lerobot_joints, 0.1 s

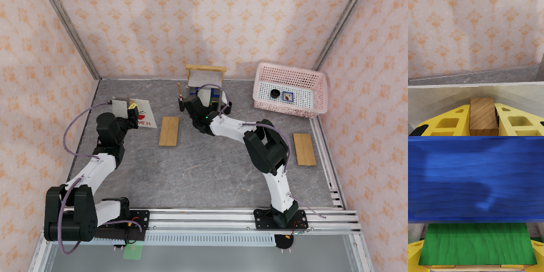R joints 44 122 88 -4 42 28, 475 -4 135, 88 -8 -47, -9 -100 -1, 72. L joints 3 67 30 29 7 1, 386 281 230, 98 -13 -15, -13 -99 0, 18. Camera -165 -1 939, 50 -1 -86, 0 -100 1
{"right_j1.pos": 43.5, "right_j2.pos": 121.6, "right_j3.pos": 87.6, "right_j4.pos": -3.8, "right_j5.pos": 41.7, "right_j6.pos": 28.4, "right_grip.pos": 77, "left_j1.pos": 3.4, "left_j2.pos": 66.7, "left_j3.pos": 29.9, "left_j4.pos": 28.7, "left_j5.pos": 7.0, "left_j6.pos": 0.7, "left_grip.pos": 19}

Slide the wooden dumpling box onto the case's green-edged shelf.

{"right_j1.pos": 43.6, "right_j2.pos": 121.6, "right_j3.pos": 87.9, "right_j4.pos": -6.0, "right_j5.pos": 41.5, "right_j6.pos": 28.8, "right_grip.pos": 65, "left_j1.pos": 3.4, "left_j2.pos": 66.7, "left_j3.pos": 29.9, "left_j4.pos": 28.7, "left_j5.pos": 7.0, "left_j6.pos": 0.7, "left_grip.pos": 0}
